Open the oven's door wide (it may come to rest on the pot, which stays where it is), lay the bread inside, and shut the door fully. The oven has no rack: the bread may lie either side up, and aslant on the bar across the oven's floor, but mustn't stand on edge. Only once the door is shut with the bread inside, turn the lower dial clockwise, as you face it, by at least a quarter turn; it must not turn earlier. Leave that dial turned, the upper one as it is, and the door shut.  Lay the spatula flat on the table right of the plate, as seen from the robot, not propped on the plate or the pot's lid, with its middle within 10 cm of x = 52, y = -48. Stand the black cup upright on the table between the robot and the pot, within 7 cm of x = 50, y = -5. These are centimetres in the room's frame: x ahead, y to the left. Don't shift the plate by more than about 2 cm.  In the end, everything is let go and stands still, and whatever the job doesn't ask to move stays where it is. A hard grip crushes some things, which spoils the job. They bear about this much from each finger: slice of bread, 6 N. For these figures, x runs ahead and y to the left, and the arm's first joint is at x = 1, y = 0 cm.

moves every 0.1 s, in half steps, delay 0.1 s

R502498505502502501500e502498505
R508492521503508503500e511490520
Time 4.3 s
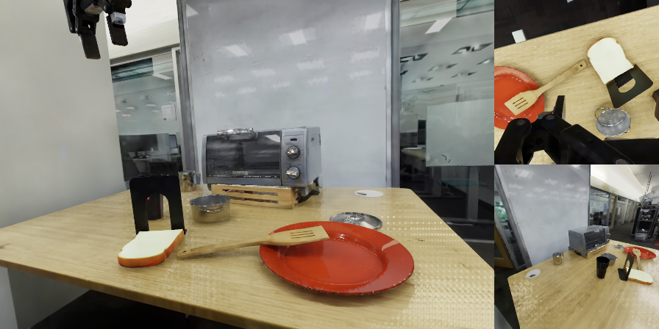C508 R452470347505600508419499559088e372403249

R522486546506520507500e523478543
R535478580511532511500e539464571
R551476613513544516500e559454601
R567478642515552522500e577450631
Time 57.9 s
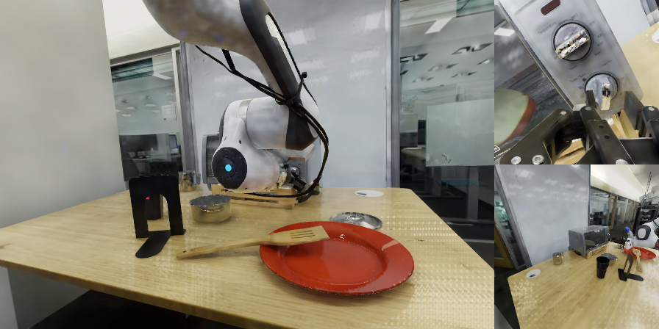C508 R535534420545521587570551451035e459437301

R460440441502498496511
R465446455503498497508
R472458468
R477472482
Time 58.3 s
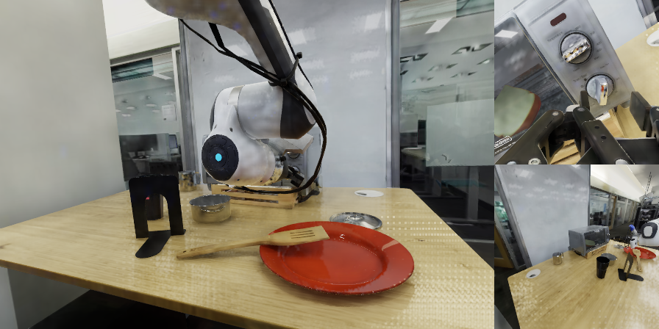C508 R533528414545521587571551451046e457431297

R482482492
R486486496
R491486496
R495488496
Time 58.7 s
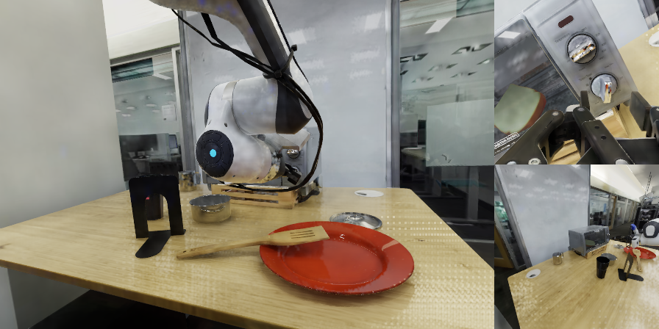C508 R530527413544520587571551452046e455429296

R498490495
R502494496
R502496496
hold
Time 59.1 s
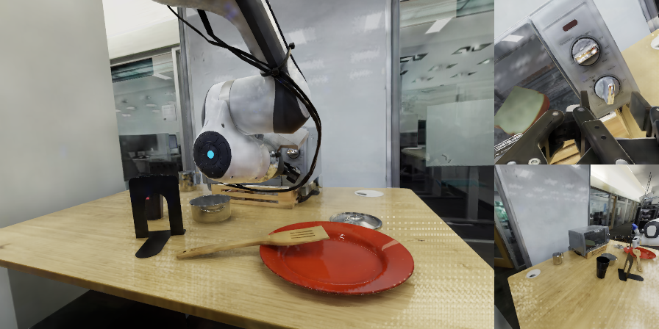C508 R530526413545519588572551452046e455428296

hold
R501502503
R500504504
R500504504
R500504504
R500504504
R501502503
R501502503
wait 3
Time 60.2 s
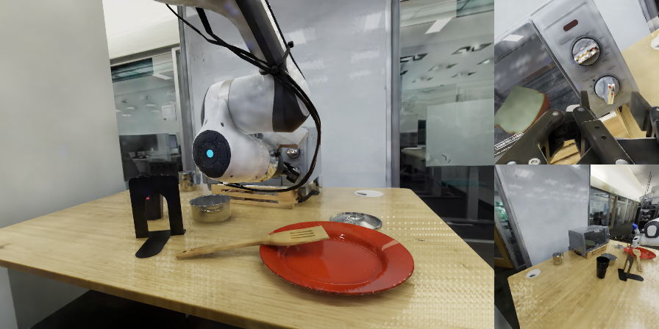C508 R530526413544519588572551453046e454427296

Re501502503
R499500502499498497500e499500502
R494500504496494494500e498498504
R484498506493488491500e497494503
R475498507488480486500e492492503
R470496504486474481500e489488504
R462498501483470478500e485482504
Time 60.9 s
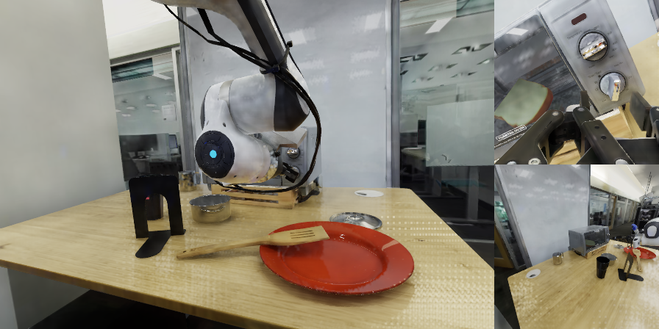C508 R527526414539519590578545457046e454427297

R456498501480466476500e481478505
R447500497478464475500e478474506
R440502494475460472500e474470504
R434506487473456471500e472468505
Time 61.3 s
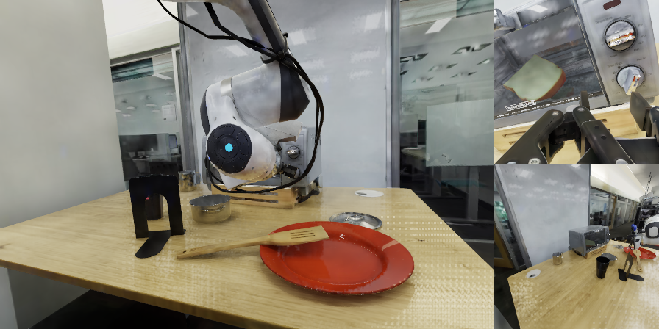C508 R521527415525523594590531468046e453426298

R433510480470454468500e470466504
R430512475468452467500e467464506
R431516468467450464500e465464505
R431518462466448463500e463462504
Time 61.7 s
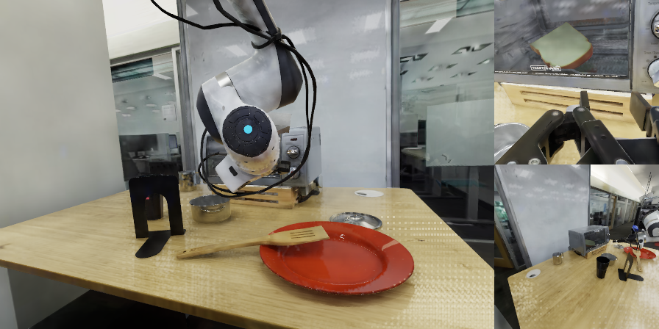C508 R512529413506533594599513489046e450423298

R432520456464446463500e463462504
R435522448462444462500e462462503
R440524442461444459500e460462502
R445524435461444459500e460462502
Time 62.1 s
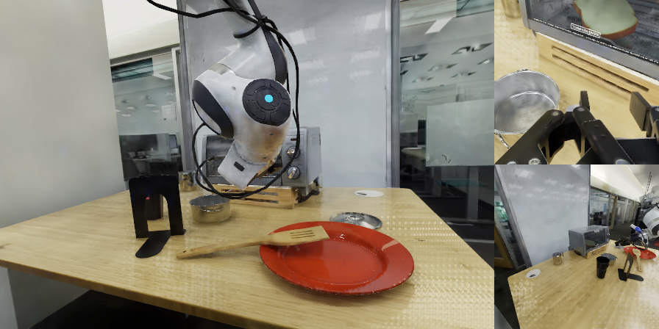C508 R503533408487549586598495518046e446419299

R452524429462444457500e458464502
R459524424462444457500e458464502
R467522420460444457500e458464502
R473520416460444457500e458466502
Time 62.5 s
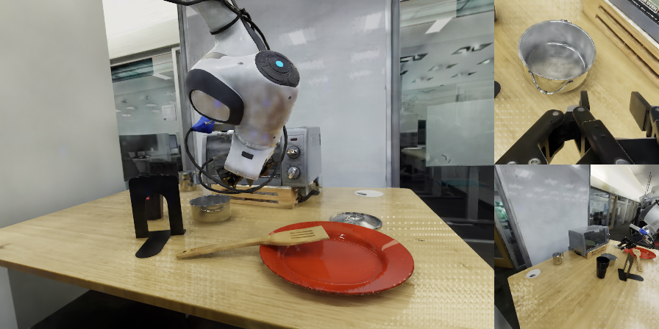C508 R497537398475568569586482548046e442415300

R482516416462446457500e458466502
R488512416464448458500e459468500
R494508417464448458500e459470500
R500506419465448461500e460472498
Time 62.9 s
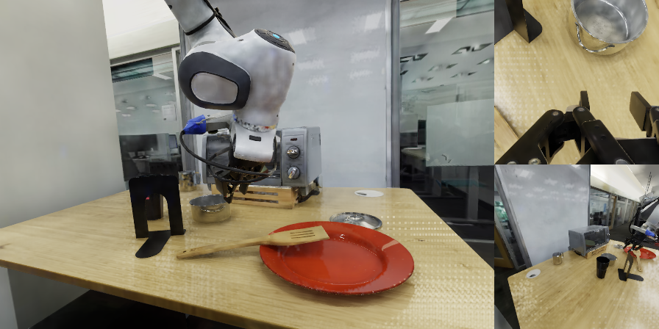C508 R494540386473584547566480573046e437412300

R507502423466450462500e461474499
R510498426468452462500e461476499
R512494431470454463500e464476498
R514490436471456466500e464478498
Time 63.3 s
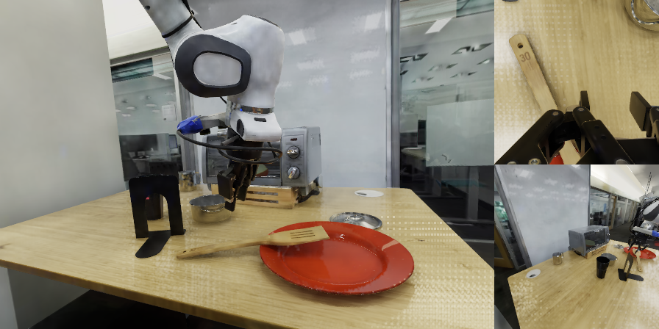C508 R496541374480595526543485589046e433409300

R517488444475458467500e467480497
R519486451478462471500e468482497
R518486458481464474500e473484497
R518486464482468475500e475486498
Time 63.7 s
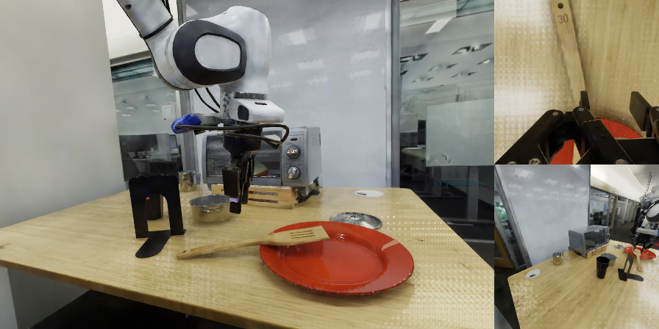C508 R498540366489599510525493597046e429406299

R514486471485472478500e477488497
R511488479488474482500e481488498
R508490486491478485500e483490499
R507492494494484489500e487494499
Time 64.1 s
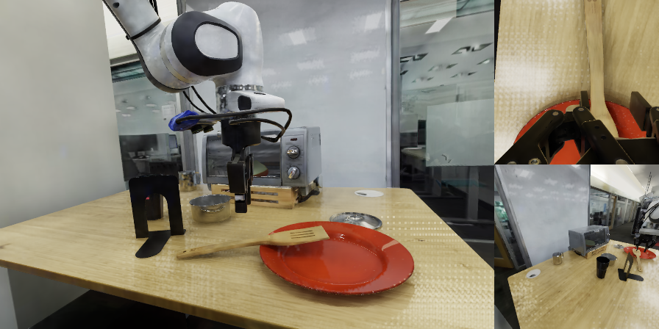C508 R501539361496600501514500599046e427405299

R504494500498488490500e490494498
R501496503501490494500
R500496504501490494500
R502496505502490494500
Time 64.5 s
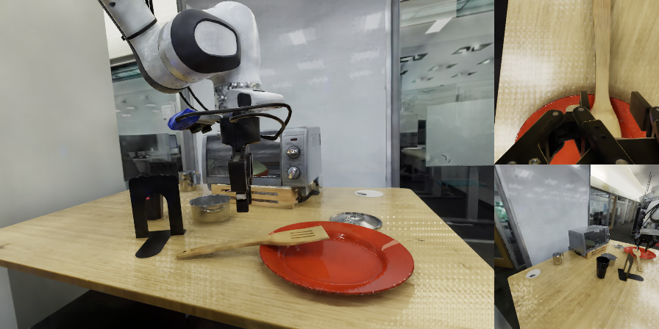C508 R501539360497600499513501599046e427405299

R501496507502492494500
R501496507502492494500
R499498506502494496500
R498500504
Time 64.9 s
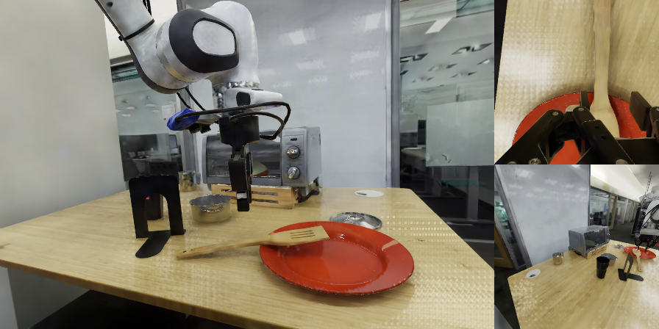C508 R501538361500600499511501599046e426405299

hold
hold
hold
hold
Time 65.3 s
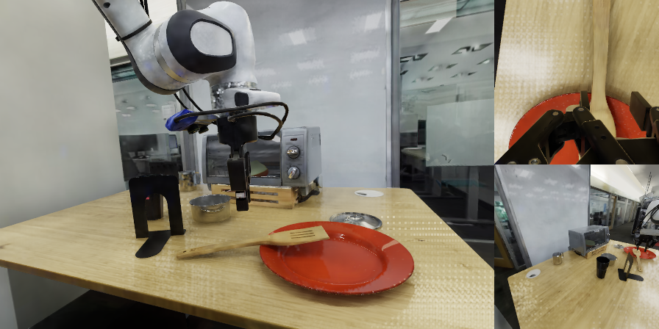C508 R501538361500600500509500600046e426404299

R501530498
R500560500
R499566502
R500582504
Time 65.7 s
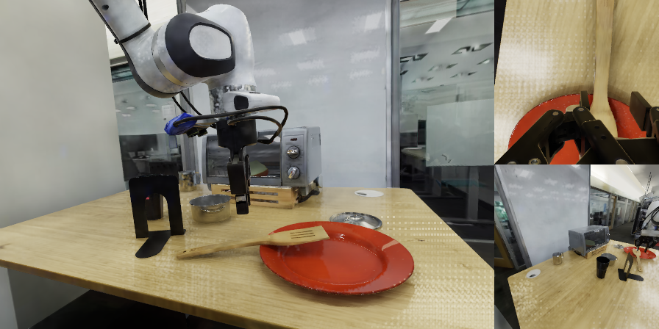C508 R500542360501600500507500600046e428405299

R504590506
R506592507501506503500
R507592509501506503500
R506568511499506502460
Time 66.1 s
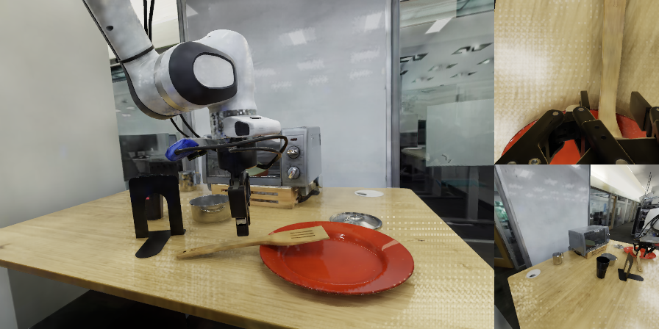C508 R500552359500600501507499600046e433409300

R508544512499506502460
R510524513497506501460
R512514514498506499467
R511512511498506499477
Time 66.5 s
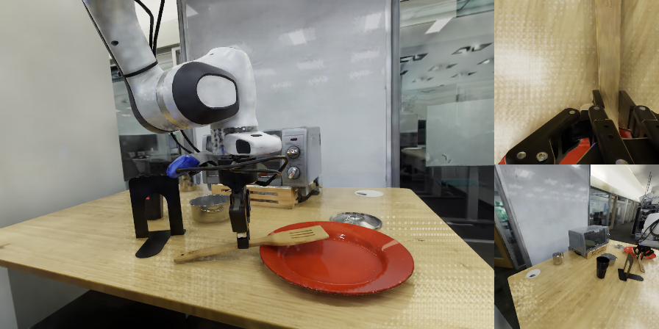C508 R499556359500600501507499600020e436412302

R509514510498506499480
R509514510497504501480
R506512507499502502480
R503512503
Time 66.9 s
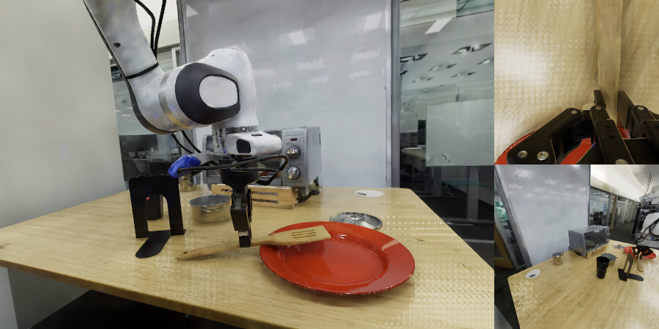C508 R501557361501600501509499600020e437412303

R501512498
R500510496
R498508495
R498474495
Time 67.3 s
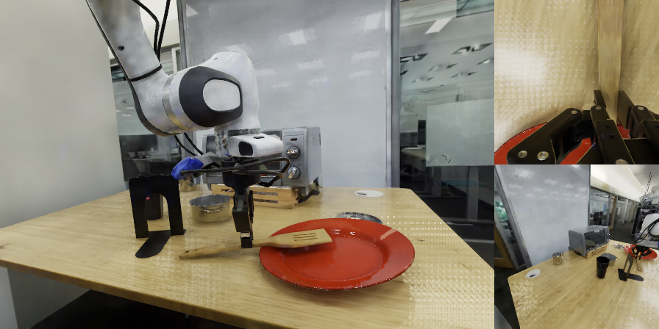C508 R501558361500600501510499600020e437413303

R496442494
R495422496
R493406495
R487420494
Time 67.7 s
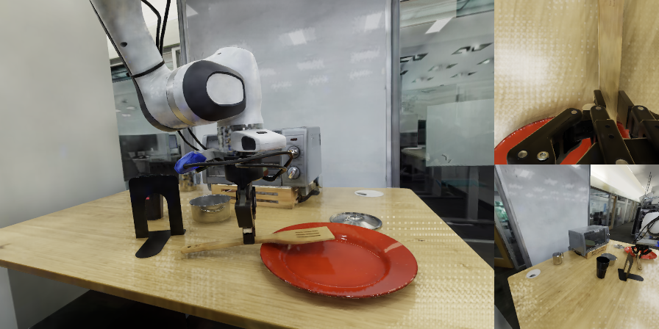C508 R502553362500600500511500599020e436412303

R485438494
R484456491
R482466490
R482470490
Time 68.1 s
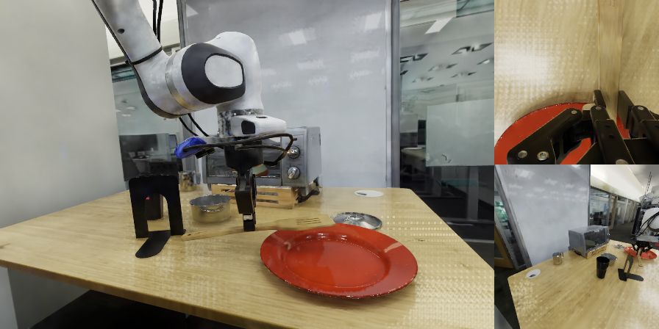C508 R503549362500600499511501599020e434410302

R482470492
R484472491
R488476493
R492484494
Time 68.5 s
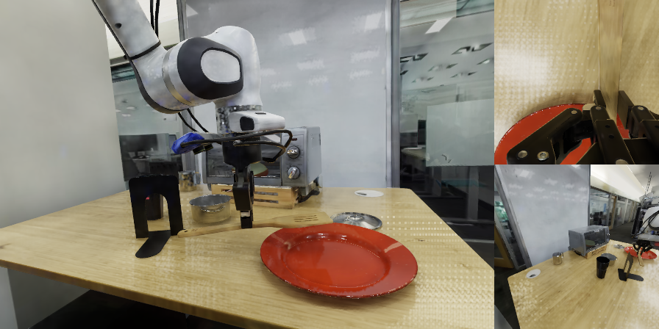C508 R501546361499600500510500600020e432408301

R497494497
hold
R504504502
R505504504
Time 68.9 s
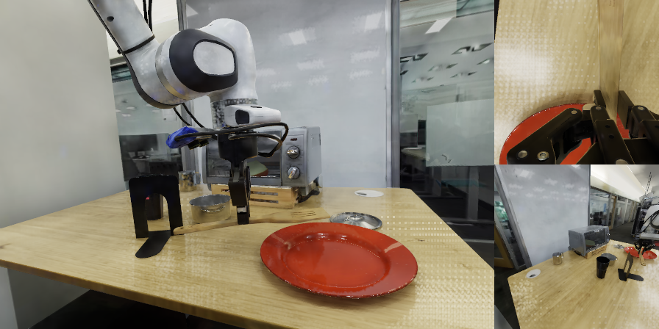C508 R500545360500600500509500600020e430407300

R505504504
R505504504
R505504504
R505504504
R505504504
R505504504
R533504494500488500490
R559502484499474502490
R558502481499476502490
R572502474497472503490
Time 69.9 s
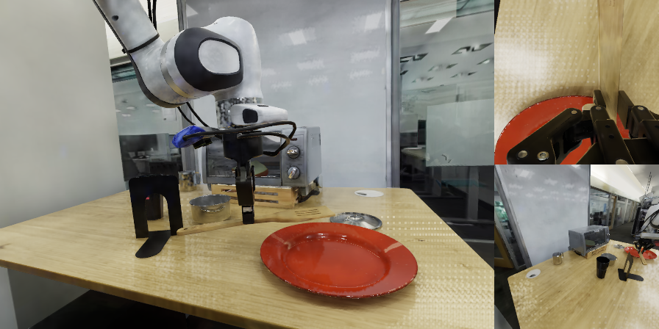C508 R505545359500600500501500600020e432408299

R577504472496466505490
R570502478496468505490
R578504475494466504490
R584504473494462504490
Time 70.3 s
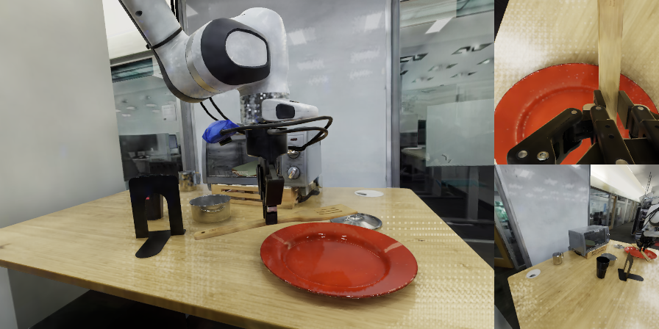C508 R515544355497600500486500599020e437411297

R575504478495466502490
R581504474495464502490
R586504472495460502490
R576504476495466502490
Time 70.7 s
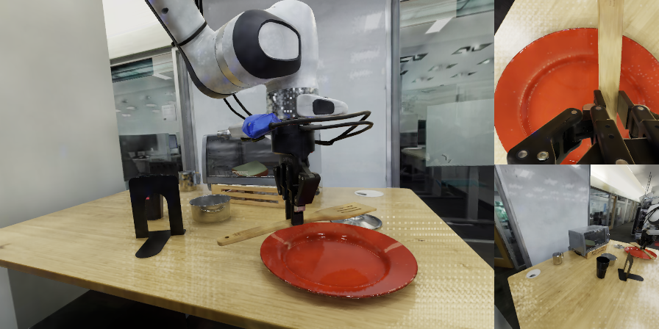C508 R526543350496600498468501595020e443415296

R581504474495464502490
R586506472494462504490
R577506477494466504490
R583506475494464504490
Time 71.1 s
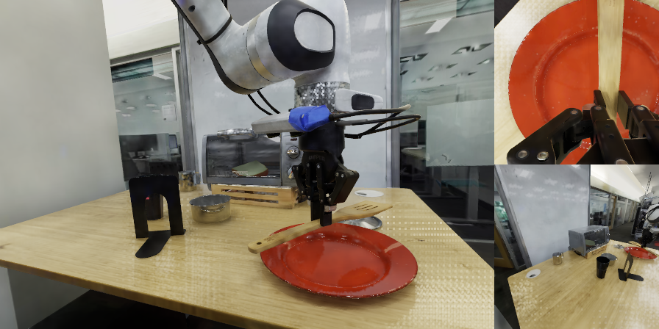C508 R537543346495600496452501588020e449421295

R588506472495462502490
R579506477495466502490
R585506475495464502490
R588506472495462502490
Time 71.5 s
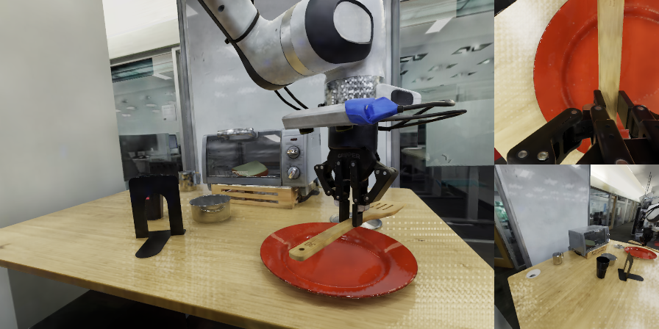C508 R547542342494600494437501578020e454427294

R580506476495468502490
R585506473495466502490
R591506471494462504490
R581506474495466502490
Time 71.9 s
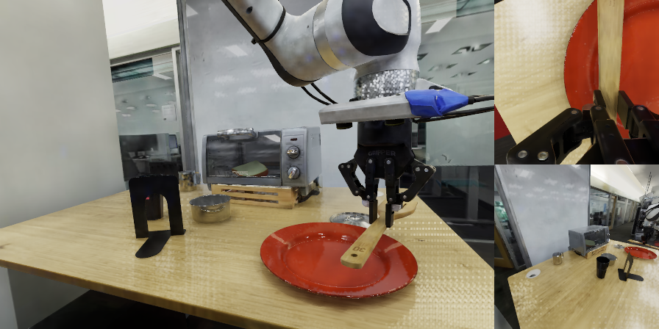C508 R558542338494599492424500565020e460435294

R588512472495466502490
R592516472495464502490
R581516478495468502490
R570540484494474499490
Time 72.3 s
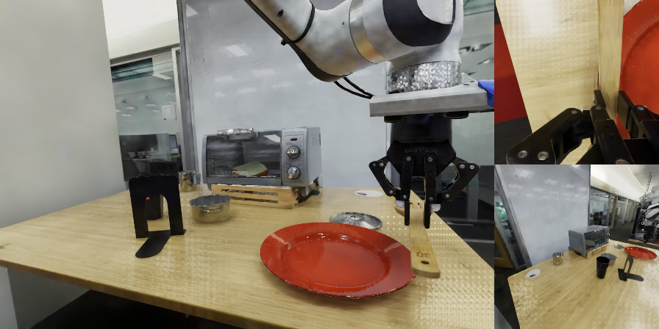C508 R569541333493599491414498550020e465446295

R559564490494478499490
R538582497492486499490
R524592499493492497490
R514582502493496497490
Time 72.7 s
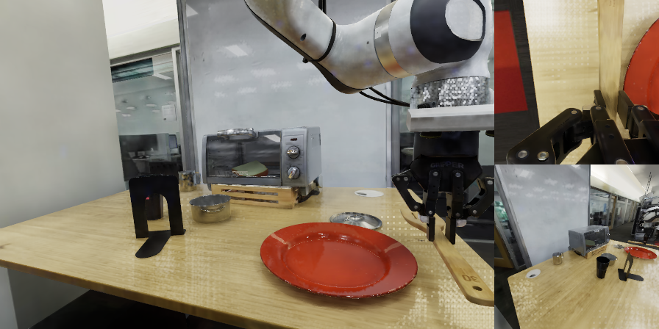C508 R574551332492599491410496543020e468458297

R511564500492498494490
R515550500492498492490
R515544500492498492490
R516532498492498492490
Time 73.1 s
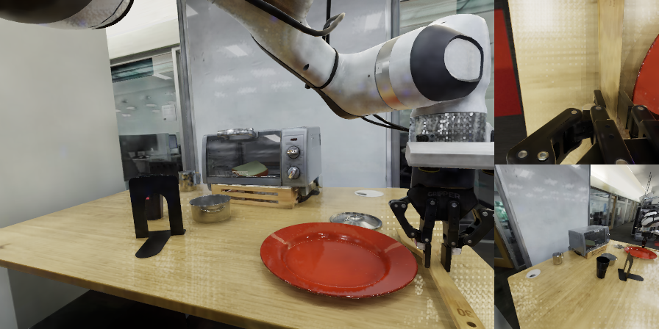C508 R573559333490599491410495542020e469464298

R516524498493498491490
R517514496491498490490
R515512496491498492490
R513510495491498492514
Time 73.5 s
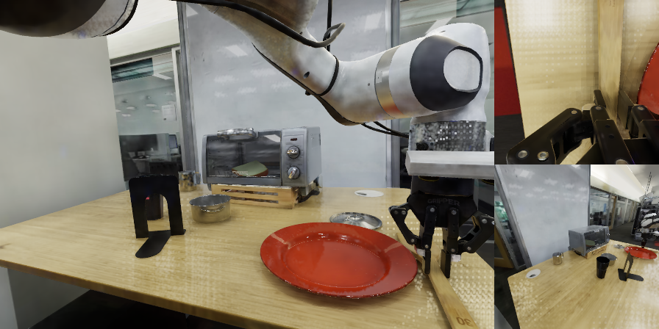C508 R573561333491599492410495542020e469466298

R513508495492498492505
R509508495492500494508
R505506498495502496500
R503462497
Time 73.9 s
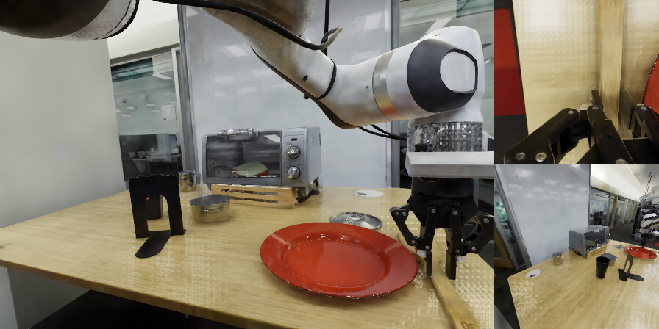C508 R574561333493599489409498541028e469465299

R504422500
R485380511
R460352522
R435358531496502505517
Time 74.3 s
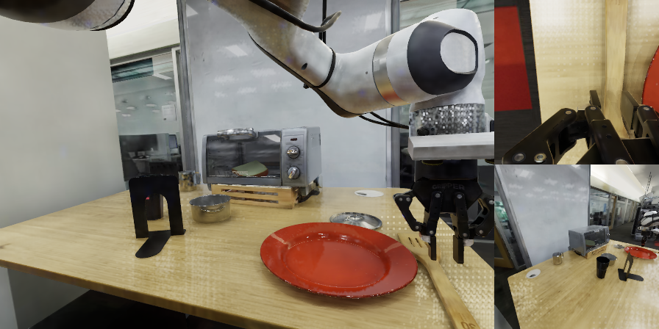C508 R577550334498599490409502541028e468460299

R417376532497502507517
R423420517496504509514
R436460501498504510500
R450486489498504510500
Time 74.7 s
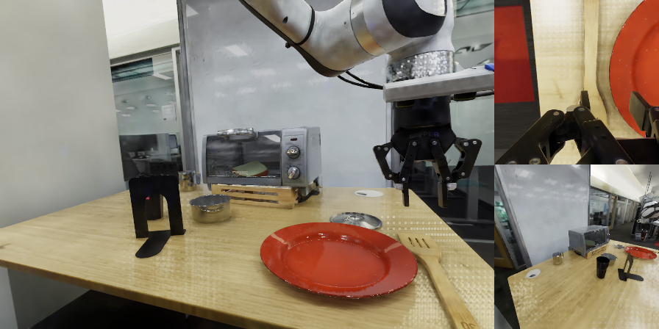C508 R572535340498599488408504540045e465449299

R462498488501504509500
R467498490501504509500
R472492494501504507500
R475488498502504505500
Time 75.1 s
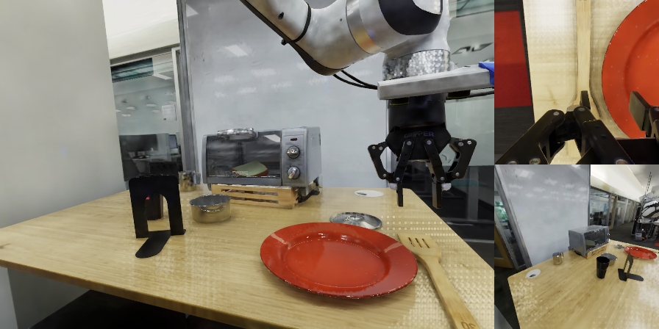C508 R570536338496599487409502541045e464446298

R478490499
R485494500
R491498501
hold
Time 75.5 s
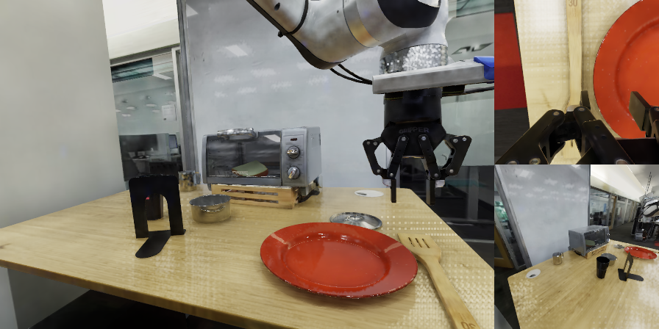C508 R567534338494599488409500542045e463443297

R502504501
R506504501
R506502501
R506502501
R506502502
R506502502
R506502502
R506502502
R498500521e501502509
R475494570503498499500e489490526
R433484641505496498500e472468549
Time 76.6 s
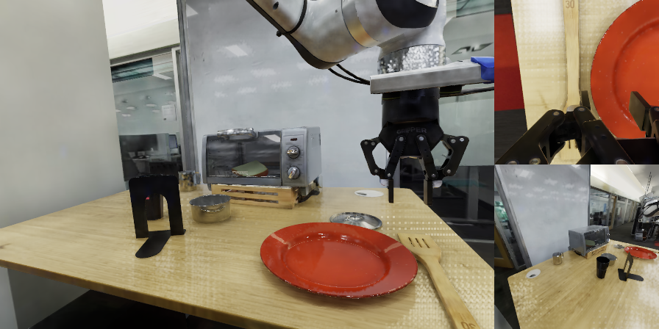C508 R566534340494599489409499542045e462442299

R379474716506494496500e449444574
R395476675502494494500e452444562
R348466696502494494500e430422568
R300462708505496493500e406402566
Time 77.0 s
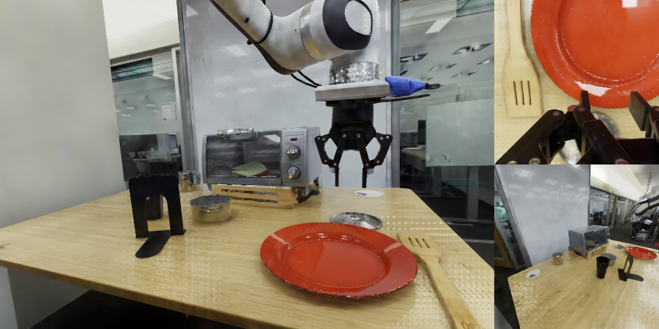C508 R549532372493600493408497539045e457438308

R340472645504498495500e421416547
R290468654502500494500e396402549
R245466652504502495500e374392544
R301474604504502495500e397412528
